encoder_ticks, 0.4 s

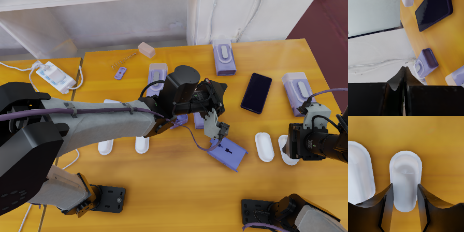R joints -25 68 29 -31 -12 -28, 194 -343 24, 40 5 -92, 10 -100 -1, 35. L joints -45 103 51 31 21 98, 335 -107 140, 35 -87 -34, -13 32 -94, 0. Camera 54 -1 569, 39 8 -92, 8 -100 -5
1762,2819,2376,1701,1909,1726,35,1534,3220,2625,2401,2292,3162,0

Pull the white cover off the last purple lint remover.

1762,2794,2414,1637,1909,1726,64,1534,3220,2625,2401,2292,3162,0
